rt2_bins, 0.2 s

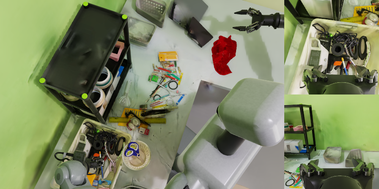R 290 -573 298, 84 46 -27, 48 -88 -2, 89. L 385 360 146, 19 -27 -94, -85 -52 -2, 89. Camera 150 279 1273, 22 -25 -94, -75 -66 0

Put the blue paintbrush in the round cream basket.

0 128 128 128 128 128 128 0 107 141 123 138 136 141 0
